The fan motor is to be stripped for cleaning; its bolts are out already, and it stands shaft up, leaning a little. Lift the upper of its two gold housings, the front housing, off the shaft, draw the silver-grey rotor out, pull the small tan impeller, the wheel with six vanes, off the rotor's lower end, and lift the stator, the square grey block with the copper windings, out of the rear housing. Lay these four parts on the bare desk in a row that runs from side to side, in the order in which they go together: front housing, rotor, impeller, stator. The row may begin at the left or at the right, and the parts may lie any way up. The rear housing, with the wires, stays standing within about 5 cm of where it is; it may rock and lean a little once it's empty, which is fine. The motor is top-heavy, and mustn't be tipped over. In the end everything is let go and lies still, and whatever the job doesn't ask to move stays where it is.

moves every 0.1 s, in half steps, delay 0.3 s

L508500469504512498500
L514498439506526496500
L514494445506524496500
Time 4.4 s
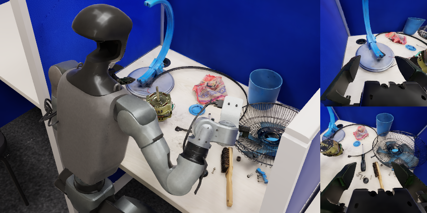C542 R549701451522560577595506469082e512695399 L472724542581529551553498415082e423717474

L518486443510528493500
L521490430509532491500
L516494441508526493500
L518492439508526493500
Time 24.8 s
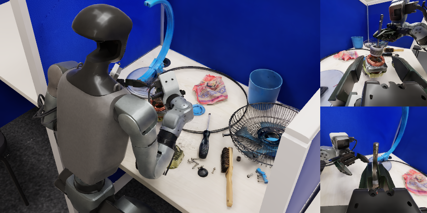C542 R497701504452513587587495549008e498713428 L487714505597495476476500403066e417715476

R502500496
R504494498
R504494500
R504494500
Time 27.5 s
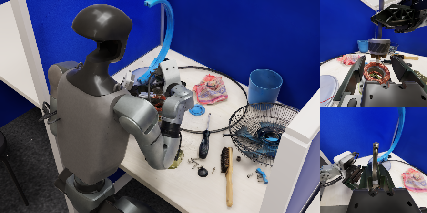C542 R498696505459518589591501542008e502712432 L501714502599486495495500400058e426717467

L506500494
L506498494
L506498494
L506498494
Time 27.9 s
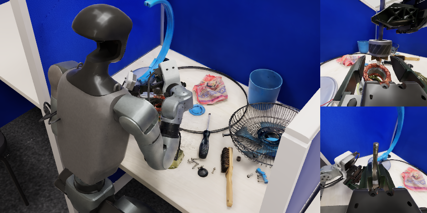C542 R498696505459518590591501541008e502712432 L502714502599486495495500400058e427717468

L504500496
hold
hold
hold
hold
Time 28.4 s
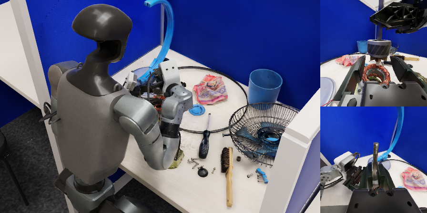C542 R498696505460518590591501541008e501712432 L503714501599486494494500400058e427717467

L504500500500498500460
L508498499500498500460
L506498500500500500460
L504498496500502500469
L502498496500502498469
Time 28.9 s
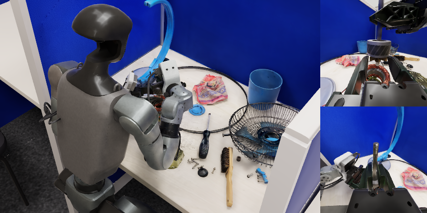C542 R498697505460518590591501541008e501712432 L503714502599486496496500400032e427717467

L502498496500502498469
L502498494
L502498494
R498484500 L502498496
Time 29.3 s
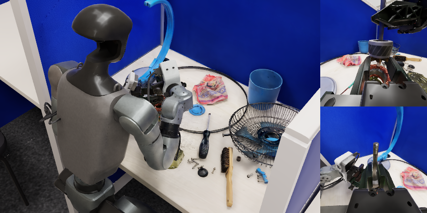C542 R498697505460518590592501540008e502712432 L504714502599486496496500400032e427717467

R498470500 L502498496
R498462500
R496462500 L500504496
R498472500
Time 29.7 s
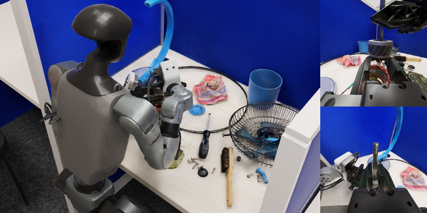C542 R498695505461519590592502539008e503711434 L504713501599485496496501400032e428717467

R498482498
R498484498
R498484500
R502484502 L498500504
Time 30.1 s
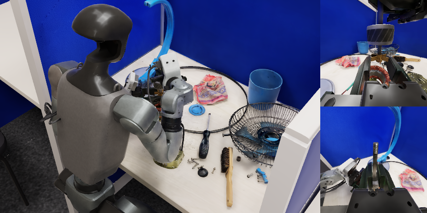C542 R498690505461518590592501540008e505709438 L504713501599485495495500400032e428718467

R506486502 L498500504
R506486502 L498500504
R506488500 L498500504
R506494500
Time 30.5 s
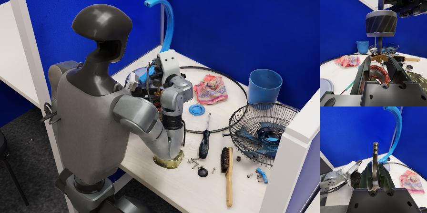C542 R497687505459518589591501541008e506708440 L504714500599485494494500400032e428717467

R506496502
R506498502
R506498502
R506498502
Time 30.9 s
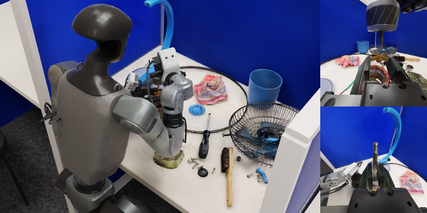C542 R497686505459518589591502542008e507708441 L504714501599485495495500400032e428717467

R506498502
R504500502
hold
hold
R500510478501494486493 L492502495502504506490
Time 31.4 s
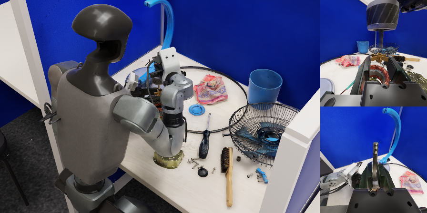C542 R497686505459518590591501541008e508707440 L504714501599486495495500400032e427717467

R499520456504486472493 L481502489503506512490
R494524442505478464493 L475502486503508516490
R488518441509474461493 L473500484503508514490
R490518441509474461493 L473502484503508514490
R492520440509476459493 L473502484503508516490
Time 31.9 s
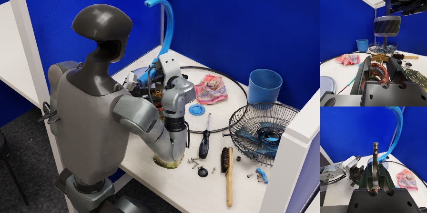C542 R498690499456523587588490547008e509708433 L501714500599491493493501400032e425717467

R490524449509476459493 L473502484503510516490
R489528455509476459493 L473502486503508516490
R487530465507476459493e503480436 L473504486501508516490
R490534475507478459493e510474443 L473504486501508514490
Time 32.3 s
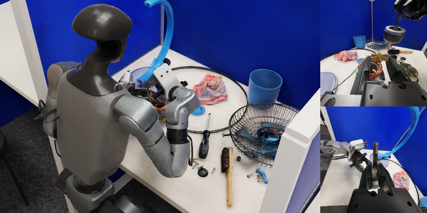C542 R496694488450532581575469559008e510708420 L497714497599500487487503401032e420716467

R481536481507476461493 L473506486501508514490
R475536488508476465493 L475506488501508514490
R481542489507478461493 L475510488501508516490
R481544489505478462493 L475512488501508516490
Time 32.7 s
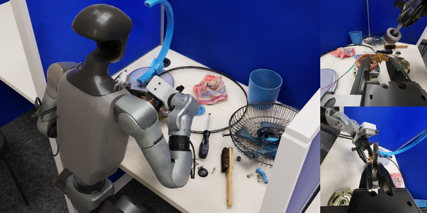C542 R494700483447542574554450567008e510705411 L492716494598510482482503402032e415714467

R481546487505478462493e505486480 L473520486501508516490
R479546489505480462493e505486484 L471526486503506514490
R479546487505480462493 L473536488503506514490
R477544490505478462493 L475540490503508514490
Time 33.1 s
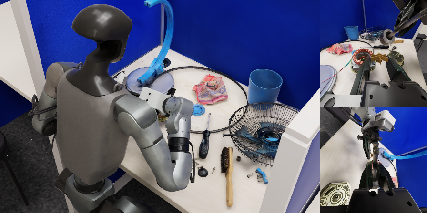C542 R491708481449552568530437571008e510703407 L488718492595519477476502403032e412712468

R479546487505478462493 L475544492503508516490
R479546487505478462493 L475546490503508516490
R479544489505478464493 L475546488501506516490
R477544488503478464493 L475548488501508516490
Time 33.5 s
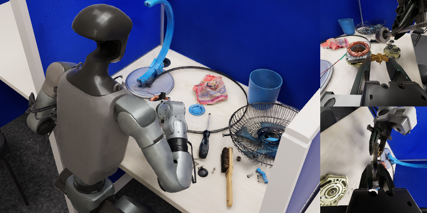C542 R488716479455563563504431572008e511702406 L484724490593527474472502404032e409711467

R479546487503478462493e480514499 L479548489501506516490
R479544489505478462493e476516500 L481550491501506514490
R481550489505480464493 L485550493501504508490
R483558487504482466493 L490552495
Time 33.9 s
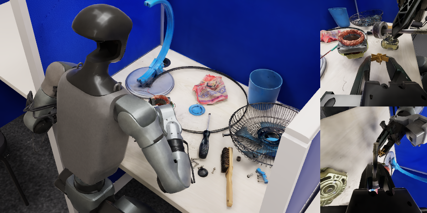C542 R485724477463572559476431569008e510702406 L480731488589536470468501405032e407710467

R485556491503488482493 L494542498
R490548495500494494493 L496530500
R492540497 L498520500
R490530497 L498514500
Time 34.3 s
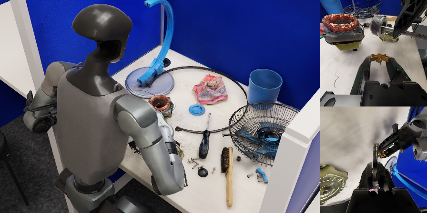C542 R483733476472577557455437563008e507704406 L479739487587538469466501406032e407710468

R490524495 L498512500
R492520497 L498512500
R492516497 L498510500
R492514497 L498508500
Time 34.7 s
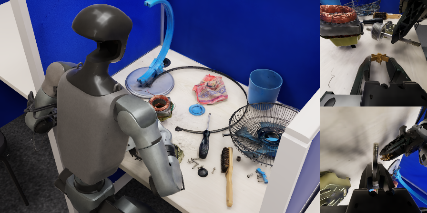C542 R483739476472578556453438563008e506705405 L479742487587538468466501406032e408710468

R490512497 L498508500
R490512497 L498508500
R490510497 L498508500
R490506497 L498506500
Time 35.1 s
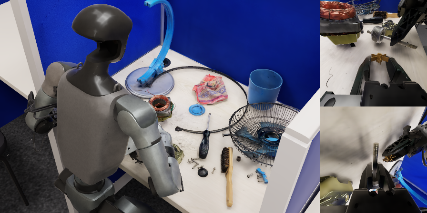C542 R483742476472578556453438563008e505705405 L479743487587538468466501406032e408710468

R490500499 L498504500
R490498499
R490498497
R492498497
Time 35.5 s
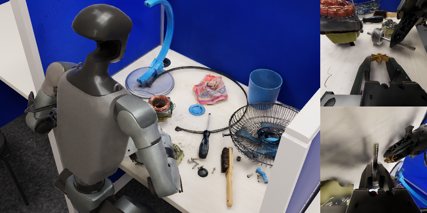C542 R483744476472578556453438563008e505705405 L478744487587539468466501406032e408711468

R494496498
R494498498
R496498500
hold
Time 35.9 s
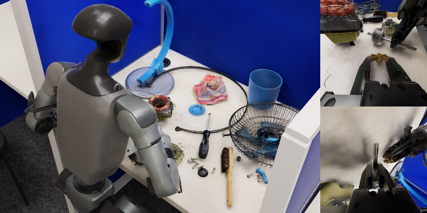C542 R482744476471578556454437563008e504705405 L478744487587539469466500406032e408711468

hold
R500498500500500500516 L500500500500498502519
R500498500502500500516 L500500502500498502519
R500500500500500500512 L500500500500500500515
R502504498
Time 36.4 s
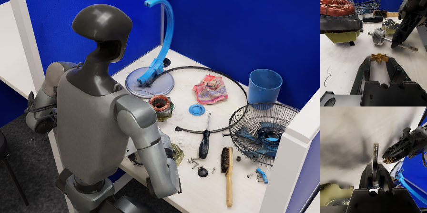C542 R482743476471577557455437563011e504705404 L478744487587539469466500406034e408711468

R504506496
R504504498
R502504498
R513478491 L490478507
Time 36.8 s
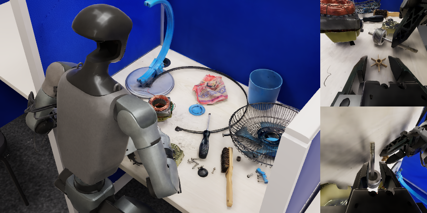C542 R481743476470577557455436562023e504705404 L478744487587539469466500406050e408710468

R527454482 L481458511
R530432478 L473440514
R529428480 L473438514
R515450489 L483458509
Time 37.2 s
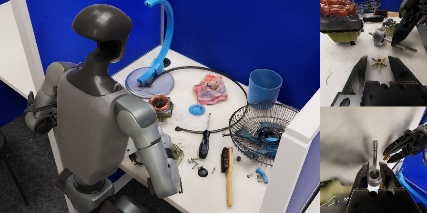C542 R484741474472578556454438563023e506703403 L477741488587539469466501406050e407709468

R506474498 L494478504
R500492502 L498494500
hold
hold
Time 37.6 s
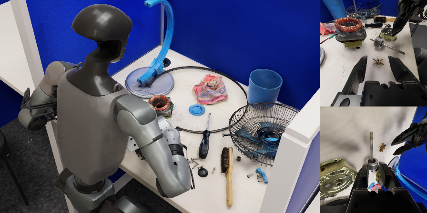C542 R488732471471577557454437563023e510698400 L473734490587539469466501406050e403707468

hold
hold
hold
hold
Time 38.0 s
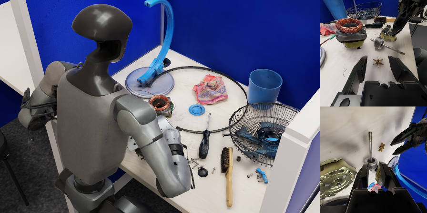C542 R488732471471577557455437563023e510698400 L473733490587539469466501406050e403707468

R506494504499510512540 L497490520500492498500
R513488509496518524540 L495482538498484496500
R519486513494526532540 L494478551498478496500
R521486515492526535526 L494476555500476494500
R521484517492528535513 L494474557500476494500
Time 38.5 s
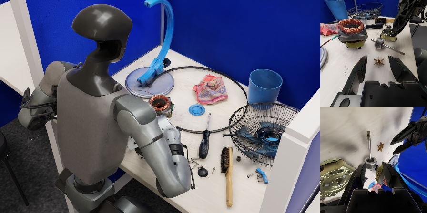C542 R488731472468575558462434565056e510698400 L473732492588538472470500405050e403707468

R521484517493526537500 L494474559500476494500
R523484516493528537500 L494474559500476494500
R523482516494528534500 L494476559500476494500
R523482518494528534500 L494478559500476494500
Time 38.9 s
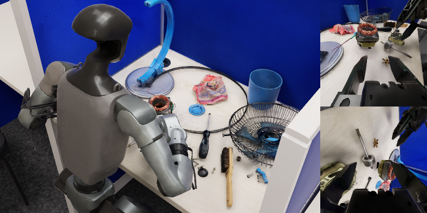C542 R491728474462571560487432572081e511698400 L471728501592535484483500401050e403707469

R523484518494528534500 L494480559500476494500
R521486519492526535500 L494484555500474496500
R522486521492526535500 L494488551500474496500
R522486523494528534500 L493492549502474498500
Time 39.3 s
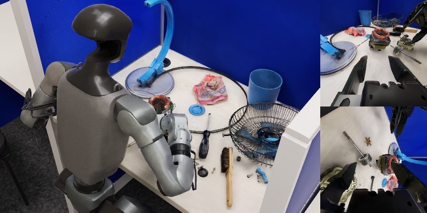C542 R494725477457564564514435575081e511699401 L470724511595531497497500400050e404708470

R522488523494528534500 L495490548502476498500
R522488525492528535500 L495492548502476498500
R522488525492526535500 L495494548502474496500
R520490527492528535500 L496494550502474496500
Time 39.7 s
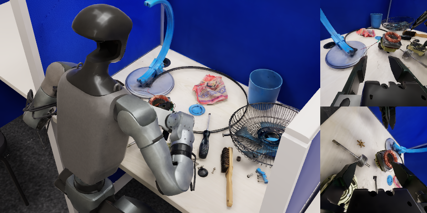C542 R497723480455557569540444573081e510701403 L469722519595530511511500401050e406709471

R518492527492528533500 L496496550500474498500
R518494529492528533500 L494498551500474498500
R518494531492526533500 L493498549500474498500
R518494529494526530500 L493500547500476498500
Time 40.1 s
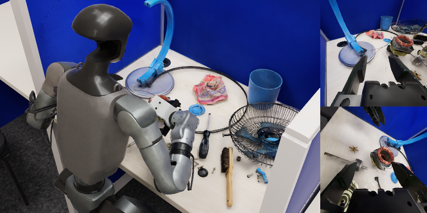C542 R499721485454550573562459567081e508704406 L469721527593528525525500403050e408711472

R516496525494522527500 L495500540500480500500
R513498519496518522500 L494502534500482500500
R511498513499512512500 L496502524500488500500
R511498511499510508500 L495502520500490500500
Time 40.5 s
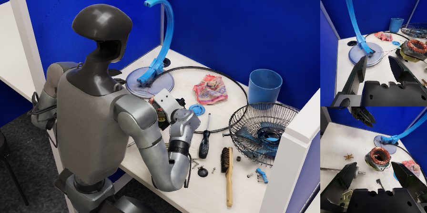C542 R500720489456545578578475558081e507706410 L468720534589526536538500407050e410712473

R509496513499510508500 L497500520500490500500
R509494515499510510500 L498500522502490500500
R509494513499510510500 L497500520502490500500
R509494513499510510500 L495500520502490502500
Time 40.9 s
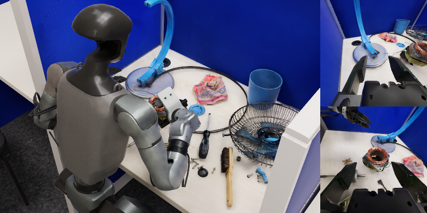C542 R501720491458543580583483553081e506708412 L468720537587526541543499410050e412713474

R509496511499508510500 L497498520500490500500
R507496510500506506500 L499500514500494500500
R504498506 L499500510
R504496506 L498502506
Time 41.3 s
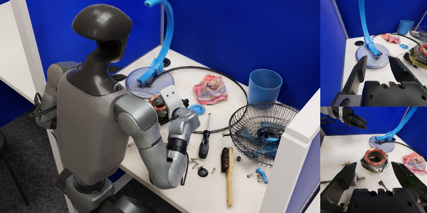C542 R502719493459541582587490548081e505708413 L467720539585526546547499412050e412713475

R504496504 L498500506
R502496504 L498498506
R502498504 L498498506
L500498506
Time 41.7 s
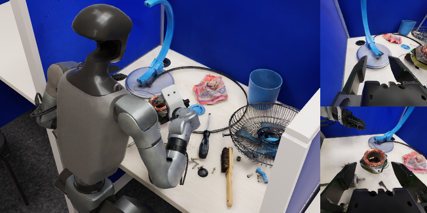C542 R503719493460540582588491547081e505709414 L467720540585526546548499412050e413714475

hold
hold
hold
hold
R491510519
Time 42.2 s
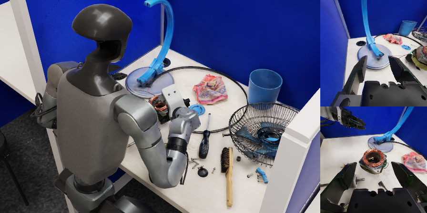C542 R503719494460540582588491547081e505709415 L467720541585525547549499413050e413714476

R482516535
R479522540500498500500
R485520521
R487518517
R487512519
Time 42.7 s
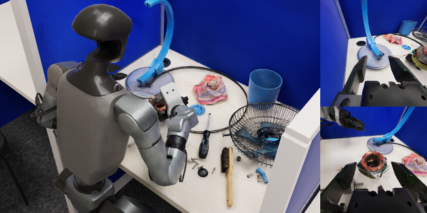C542 R501720499460539583588490547081e505710418 L467720541585525547549499413050e413714476

R487512521
R489512515
R491510513
R491508513502498500500
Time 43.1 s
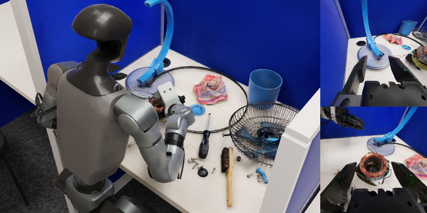C542 R499723502460539583588490547081e504711420 L467720541585525547549499413050e413714476

R491506513
R491506511
R493504511
R494504506
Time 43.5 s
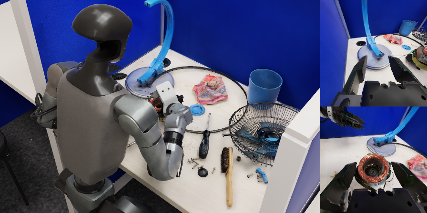C542 R498725504460539583588490547081e504711423 L467720541585525547549499413050e413714476

R494502502
R496500500
R496500500
R496500500
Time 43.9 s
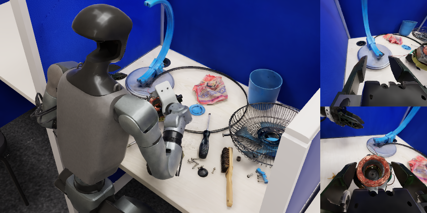C542 R498725506460539583588490547081e504711424 L467720541585525547549499413050e413714476

R496500500
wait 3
R496500500500500500460
R494500500500500500460
R496500502500502500460
R498500500500502500460
R498500500500500500460
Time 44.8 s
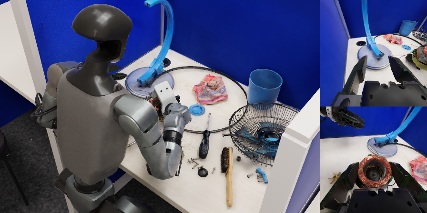C542 R497725506459539582587490548069e504711424 L467720541585525547549499413050e413714476

hold
R498482498
R498464496
R496448494
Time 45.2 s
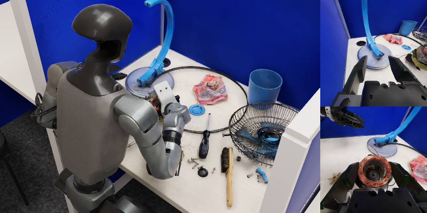C542 R497725506460539583587490547069e504711424 L467720541585525547549499413050e413714476

R498432498506500500490
R498424502510498499490
R498426502510498499490
R498448502508498499490
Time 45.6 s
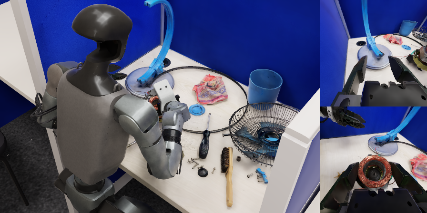C542 R496723504460543581588493547069e504711424 L467720541585525547549499413050e413714476

R498466504508500497490
R500480504506500498490
R500480506508498497490
R500482506508498497490
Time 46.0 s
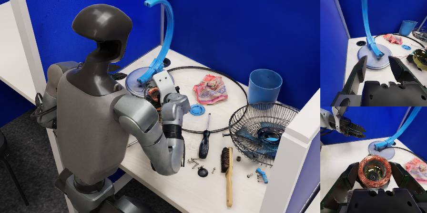C542 R496714504460542582588493547069e506710426 L467720541585525547549499413050e413714476

R500482506508498497490
R500484506508498497490
R500488504
R498492502
